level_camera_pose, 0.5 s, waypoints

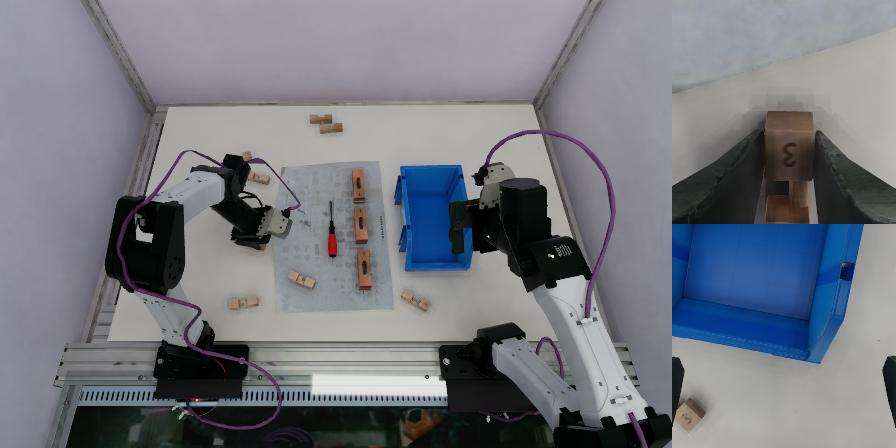R 262 749 394, -16 68 72, 98 1 21, 87. L -199 925 452, 48 87 -12, -24 0 -97, 19. Camera 948, -1 88 48, 100 2 0
R565687348484568572598501521087 L450731363548587488476500403019

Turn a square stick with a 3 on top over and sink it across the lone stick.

R561682347475559576596506527087 L451727363549587491476504403000
